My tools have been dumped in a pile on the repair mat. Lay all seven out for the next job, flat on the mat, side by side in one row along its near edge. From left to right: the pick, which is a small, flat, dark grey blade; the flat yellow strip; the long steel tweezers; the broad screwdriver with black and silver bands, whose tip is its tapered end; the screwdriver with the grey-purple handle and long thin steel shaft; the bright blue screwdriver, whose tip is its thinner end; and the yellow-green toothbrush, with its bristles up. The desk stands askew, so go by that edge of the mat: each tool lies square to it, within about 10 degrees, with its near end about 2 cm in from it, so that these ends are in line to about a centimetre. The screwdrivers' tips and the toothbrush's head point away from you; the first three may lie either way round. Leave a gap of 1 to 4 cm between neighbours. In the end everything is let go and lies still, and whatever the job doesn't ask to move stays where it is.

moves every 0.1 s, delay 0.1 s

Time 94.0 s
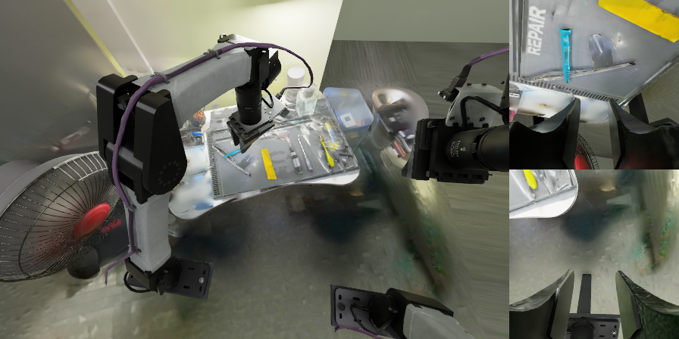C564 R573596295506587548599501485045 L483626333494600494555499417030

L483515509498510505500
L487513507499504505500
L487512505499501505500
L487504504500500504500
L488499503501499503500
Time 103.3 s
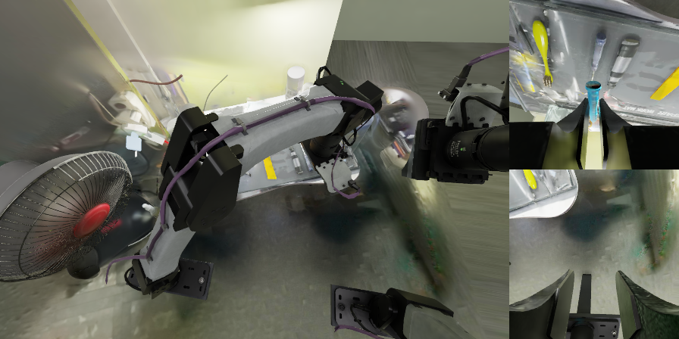C564 R573596295506587548599501485045 L531628321507599514406511468011

L520534503500511498491
L514528501500507499491
L509517498499505499491
L507506497500504498491
L506502496500504498491
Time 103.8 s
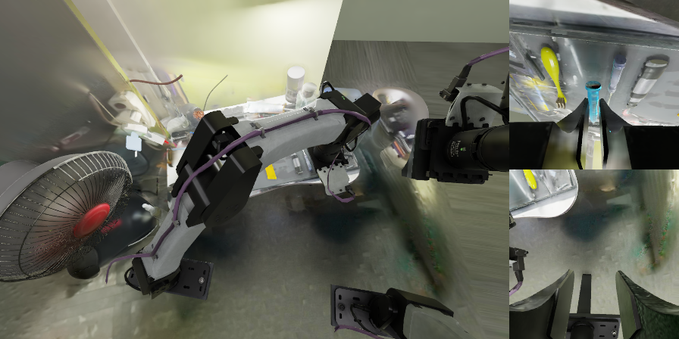C564 R573596295506587548599501485045 L535637323509599515404512476011

L505502496499504498491
L504502495499504499491
L504502495499504499491
L504502495499504499491
L504502495499504499491
L504502495499503499491
L504501495499503499491
L504502495499503499491
L504502495499503499491
L504502495499503499491
L504502495499503499491
L504502495499503499491
L503502495499503499491
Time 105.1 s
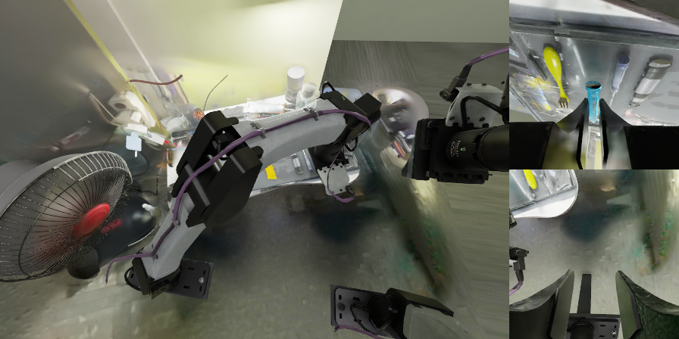C564 R573596295506587548599501485045 L535637323509598515403513477011

L502501496
L501500498
L501498500
L501498500
L501498500
L501498500
L501497500
L501498500
L502502500
L503506501
L504509501
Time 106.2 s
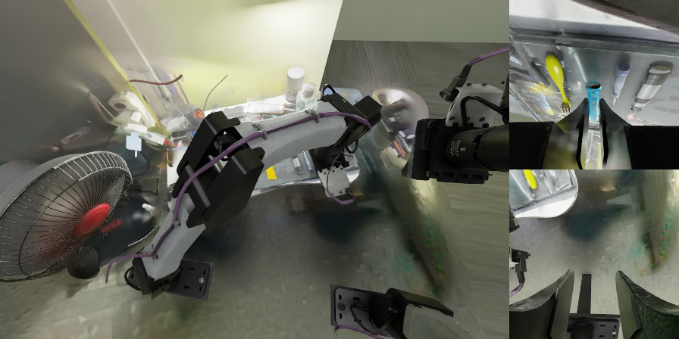C564 R573596295506587548599501485045 L536638322510599514403513479011

L502509500
L502512500
L502513500500499500491
L502514500
L502514500
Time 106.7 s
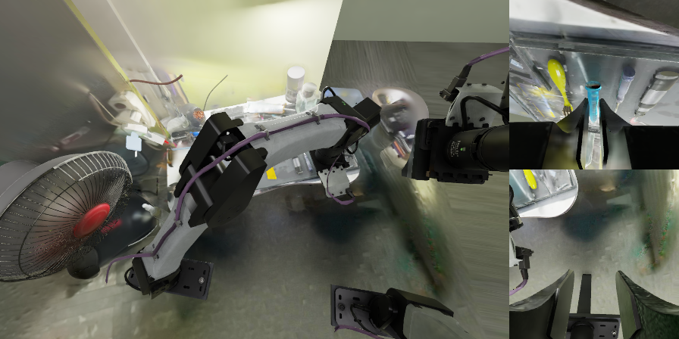C564 R573596295506587548599501485045 L537640323511598514403514479011

L502512500
L501508500
L500506500
L499504500
L499504500
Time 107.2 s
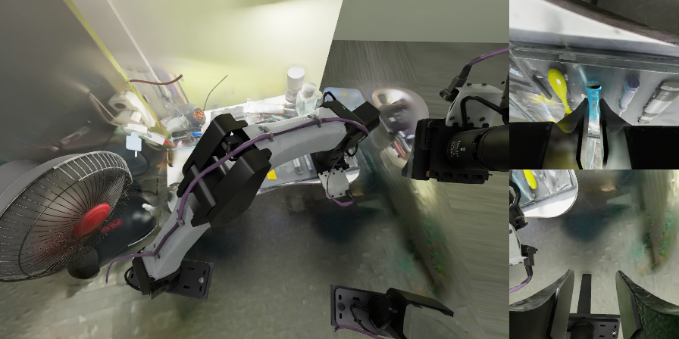C564 R573596295506587548599501485045 L538642323511598515403514479011

L498505500
L499505500
L499505500
L498505500
L498505500
L498505500
L498505499
L498505499
L498504499
L499503500
L499503500
L499503500
L499503500
L499503500
L499503500
L499503500
L499503500
L499503500
L499503500
L499503500
L499502500
hold
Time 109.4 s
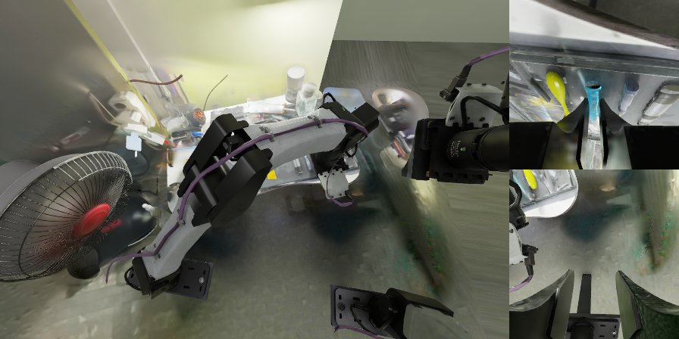C564 R573596295506587548599501485045 L538643323511598514403513479011

hold
hold
L500500500500499500514
L500500500500499500511
L500500500500500500509
hold
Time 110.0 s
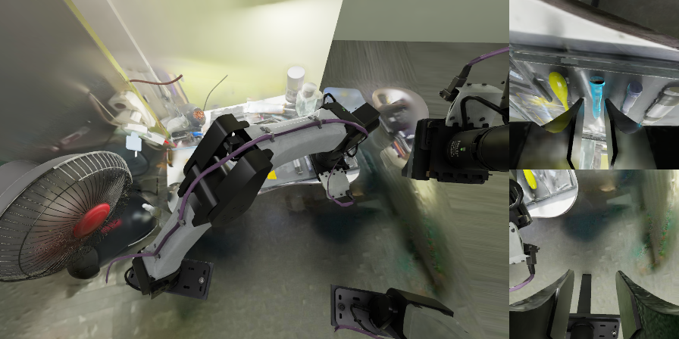C564 R573596295506587548599501485045 L538643323512598515403515479021

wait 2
L499484501501500499500
L500468501503500496500
L500452501504500494500
L500436501506500491500
L489427499505497490500
L477426497503495490500
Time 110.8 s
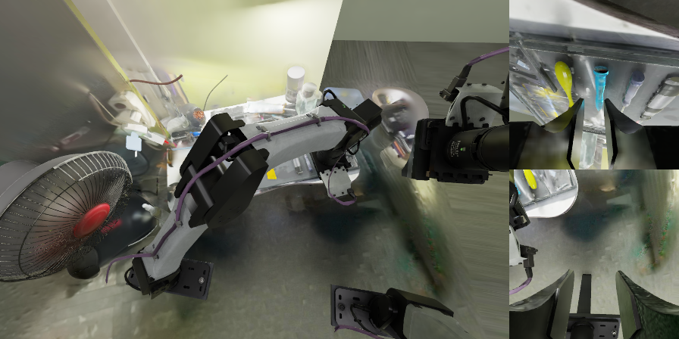C564 R573596295506587548599501485045 L539638323515597517404518479021

L462443494499492493500
L454461493495490496500
L451475496494489498500
L449481497493488499506
L449481495493488498506
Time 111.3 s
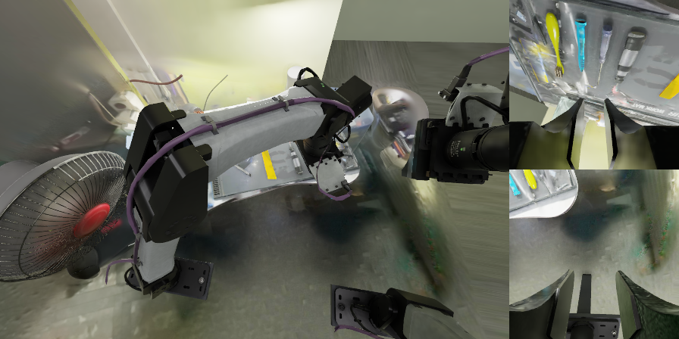C564 R573596295506587548599501485045 L528625321518597517407522471022

L449479493492488498500
L460478494494490497500
L460479494494490497500
L457482491494490498500
L449484490492488499500
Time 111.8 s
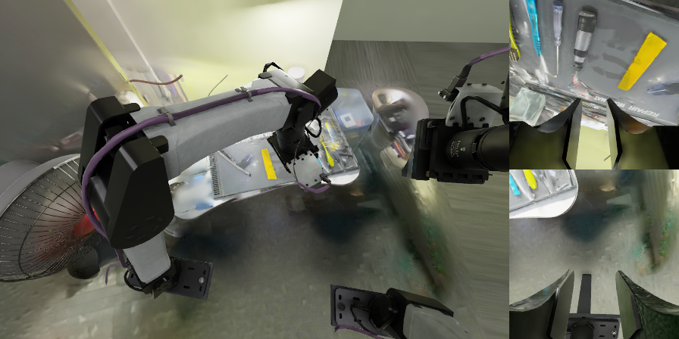C564 R573596295506587548599501485045 L513624321516598510412519457027

L458482492494490499500
L459482491494490499507
L457484489494490499507
L449485487492489500500
L458484489494491500500
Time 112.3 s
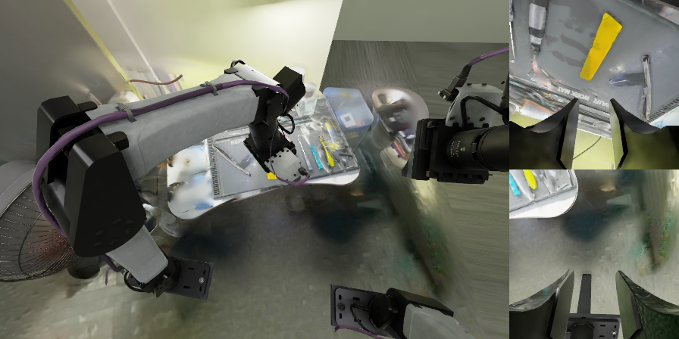C564 R573596295506587548599501485045 L498623320513599505418514445033

L459484489494491500500
L457486486493491500500
L449487485492489501500
L458486486494491501500
L460488487494492501505
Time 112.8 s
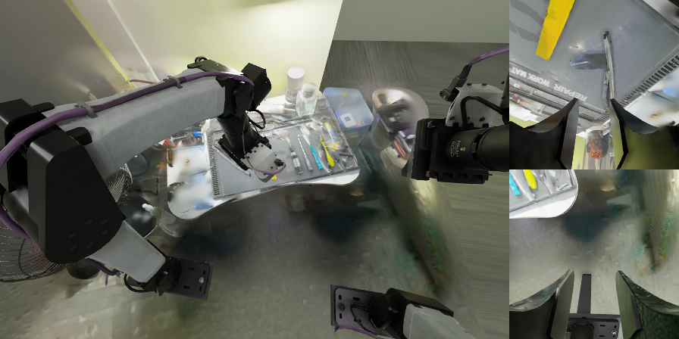C564 R573596295506587548599501485045 L482622319511599499427507433033

L463491487493493501505
L463493488493493501500
L471497493494495500500
L480500495496497500500
L486501495496499499500
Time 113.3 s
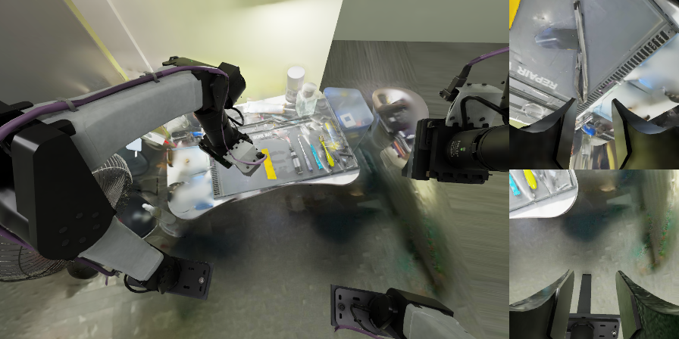C564 R573596295506587548599501485045 L471623320509599495434502425038

L491504497496500499500
L495506499497500499500
L497507500
L499507502
L499506503
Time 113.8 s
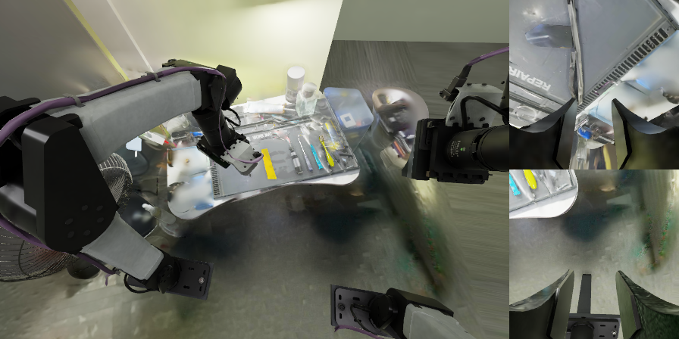C564 R573596295506587548599501485045 L470626320508599492435499424038

L499506504
L499505504
L499503503
L498501501
L498499500
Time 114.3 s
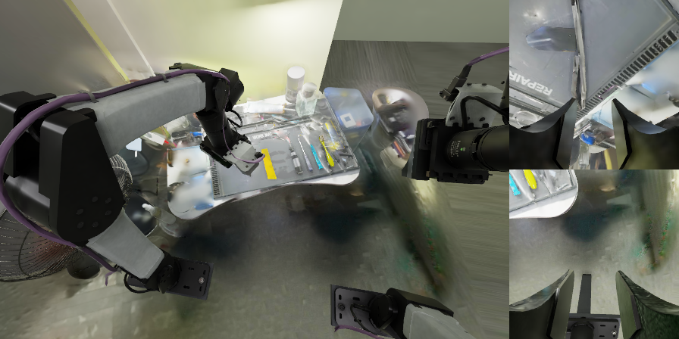C564 R573596295506587548599501485045 L470628322508599492435499424038

L498498500
L497498499
L497498499
L497498499
L497498499
L497498499
L498498499
L498498498
L499498498
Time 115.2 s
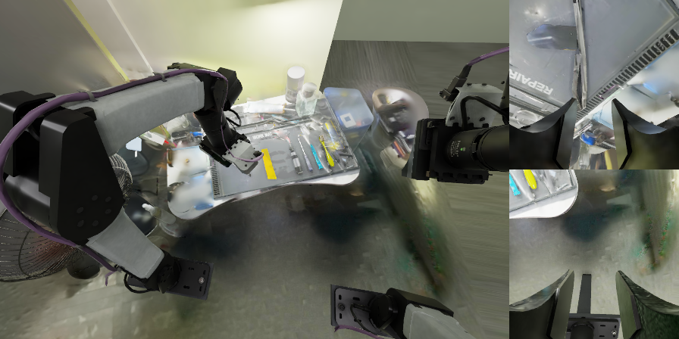C564 R573596295506587548599501485045 L470628322509599492435500424038

L499498498
L499498498
L499498498
L499498498
L499498498
L499498498
L499498498
L499498498
L499498498
L498498498
L498498498
L499498498
L499498498
L499498498
L501509502
L502518506
L504525509
L504522510
L504521511
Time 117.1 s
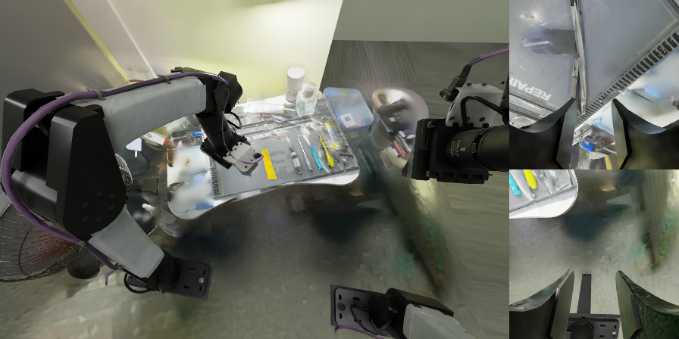C564 R573596295506587548599501485045 L470632322509599490435499424038

L505517511
L505518511
L504518510
L503515508
L503514508
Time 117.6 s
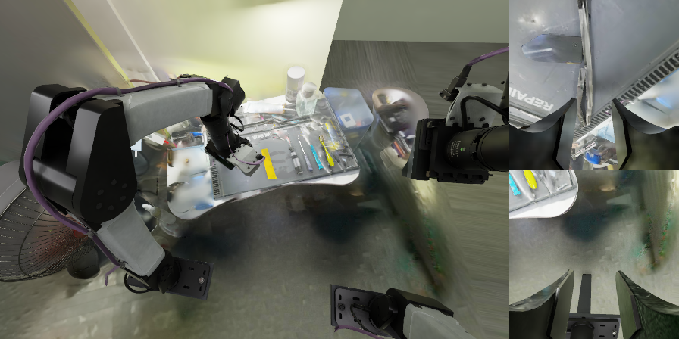C564 R573596295506587548599501485045 L471637324509599491435499424038

L503514507
L503515507
L503515507
L503512506
L502510505
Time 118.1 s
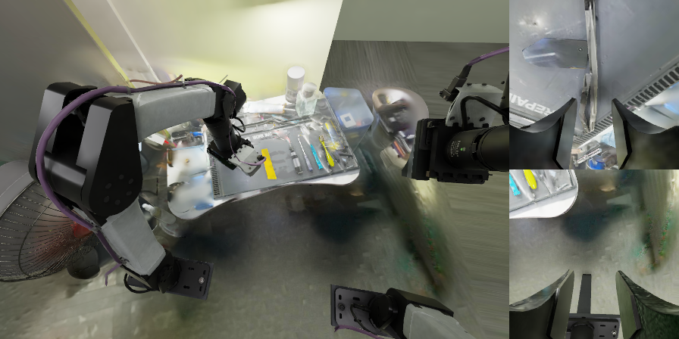C564 R573596295506587548599501485045 L471640326509599491435499424038

L502508505
L502507504
L502507503
L501507503
L501507503
L501507503
L501507503
L502507503
L501506503
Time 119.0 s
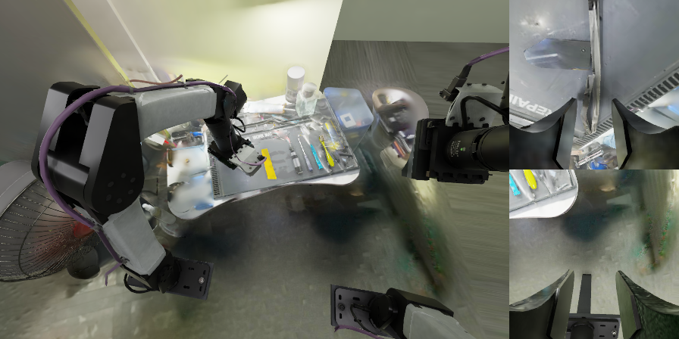C564 R573596295506587548599501485045 L472641326510599491435500424038

L501504502
L501502502
L501502501
L501502501
L501502501
L500502501
L500502501
L500502501
L500502501
L501502501
L501502501
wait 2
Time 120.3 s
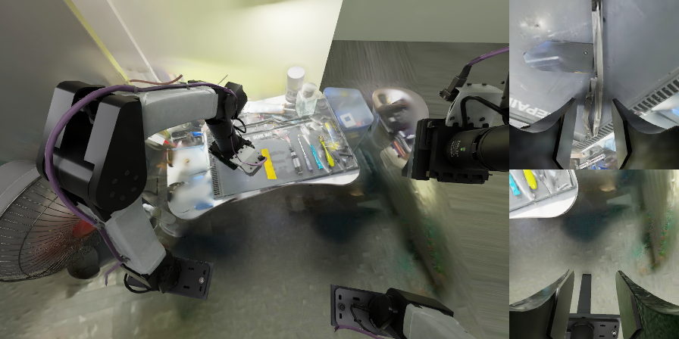C564 R573596295506587548599501485045 L472642327510599491435500424038

hold
L500501500500500500463
L500500501500500500463
L500500500500500500482
L500500499500500500486
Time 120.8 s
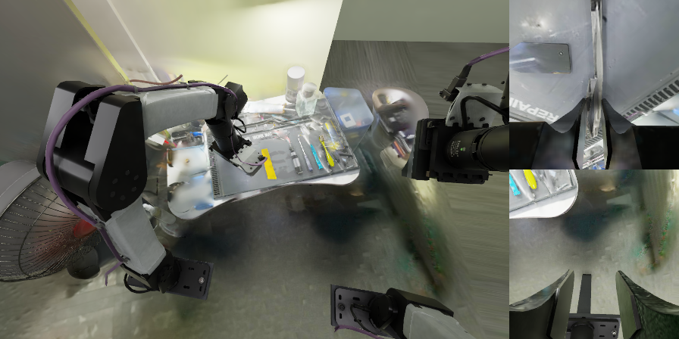C564 R573596295506587548599501485045 L472642327510599492435500424015

L500500499500500500486
L500500499500500500486
L500493500501500500490
L501486501503500499490
L501475502506500498490
L501463503508500497490
L505455503510492497490
L509451502509484497490
L514460499506472499490
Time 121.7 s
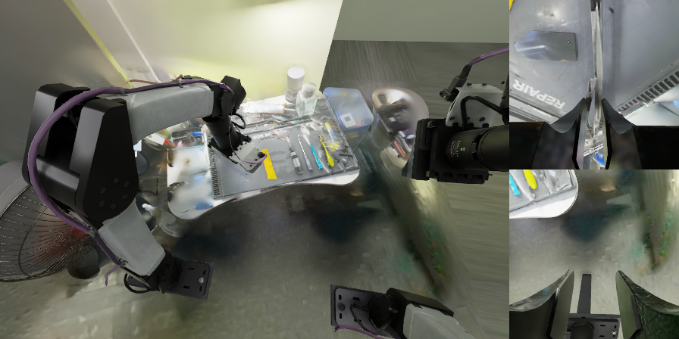C564 R573596295506587548599501485045 L473637329512599497437506422015

L519467499502463500490
L523474498500456502490
L523480499499451503490
L520489497496447504490
L518495494495445504490
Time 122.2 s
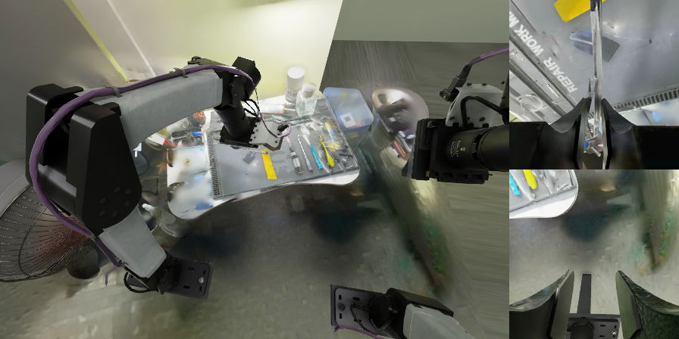C564 R573596295506587548599501485045 L483628332514599506476509403015

L518493494495445504490
L519490495497445504490
L521489496498445503490
L521491494498445503490
L521491494498445503490
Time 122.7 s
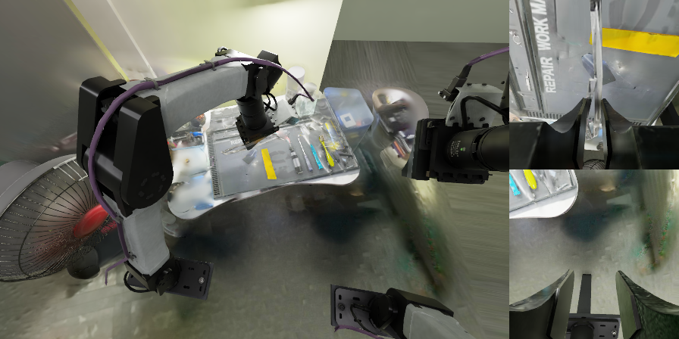C564 R573596295506587548599501485045 L491629336509599506538503408015

L522492495498445503490
L522492495499445503490
L522492495500445502490
L522491495501445502490
L523491496501445502490
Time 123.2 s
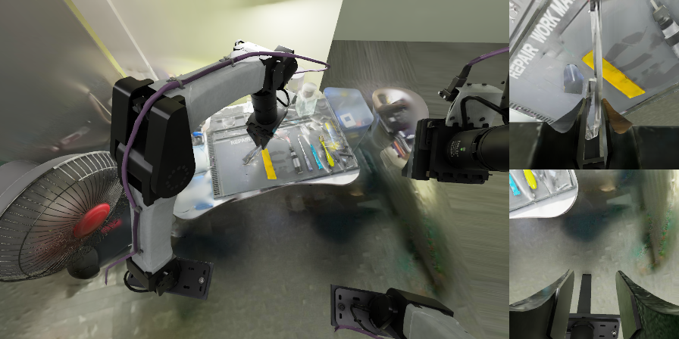C564 R573596295506587548599501485045 L498629337504600507586500449015

L523494498502447502490
L522497498502449502490
L518504498502458502490
L515509500502465502490
L511517503503477503490
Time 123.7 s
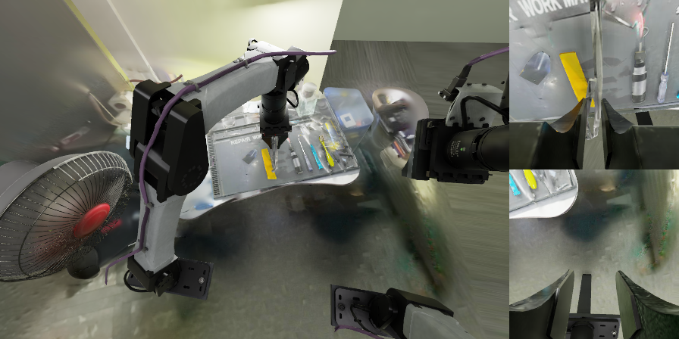C564 R573596295506587548599501485045 L504630338500600507600500504015

L509525505503485503490
L507520506504492503490
L505512505504495502490
L505504505505497502490
L505499504505498501490
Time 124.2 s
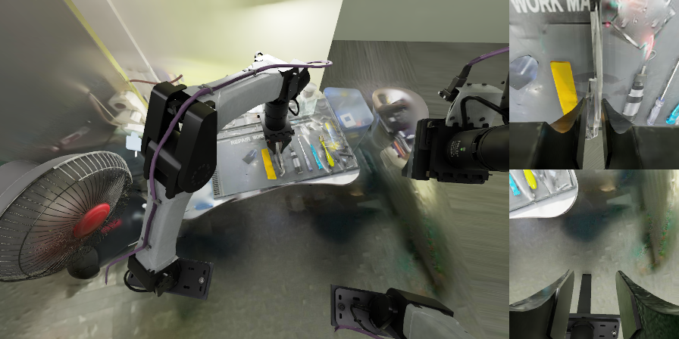C564 R573596295506587548599501485045 L504637338498600506598501519015

L504499503504499502490
L503499502504499502490
L503499502504499502490
L503499502504499502490
L503499502504499502490
L503499502504499502490
L503499502504499502490
L502499501503499502490
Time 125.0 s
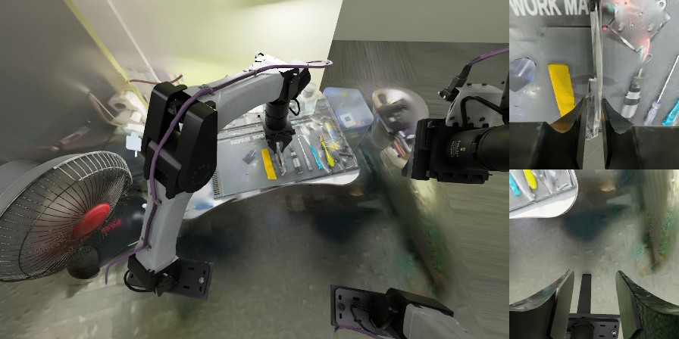C564 R573596295506587548599501485045 L505637338497600507598501520015

L501498501
L500498501
L499498502
L499498501
L500498501
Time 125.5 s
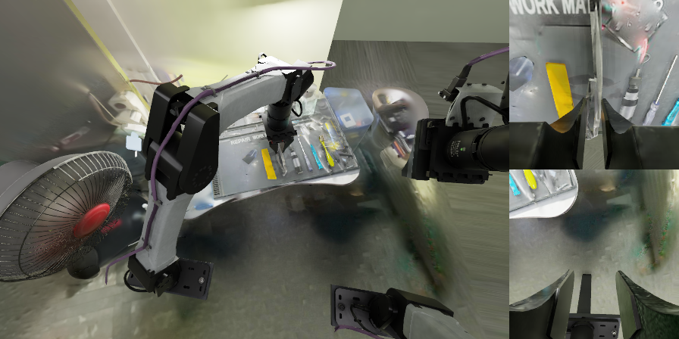C564 R573596295506587548599501485045 L505637338496599509598502521015

L500498501
L500498501
L500498501
L500498501
L500498501
hold
L500498501
L500498501
L501502502
L503506503500501500490
L504509504
L505511505500502500490
L505510505
L506509506502502499490
L507508507502502498490
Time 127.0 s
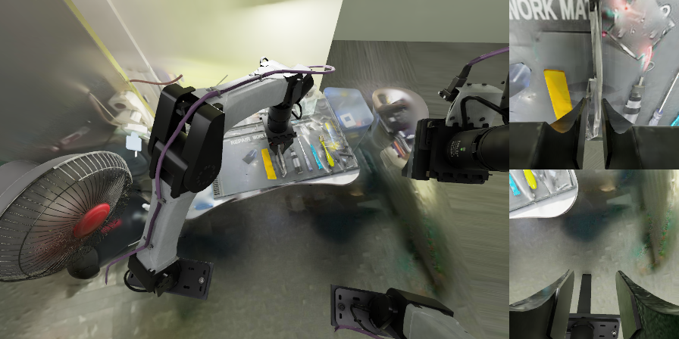C564 R573596295506587548599501485045 L505640339495600508598504521015

L507509506502503499490
L505508504
L504506503
L504504503
L503503504
